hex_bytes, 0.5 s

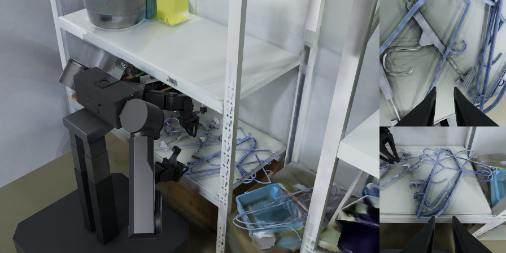R -22 1298 1485, 64 41 65, 72 0 -70, 23. L 14 1333 1761, 25 95 -21, 54 -31 -78, 24. Camera 1410, 0 59 81, 100 0 0

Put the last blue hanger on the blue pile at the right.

800800800800800800C2665F4C36C983181487CC26
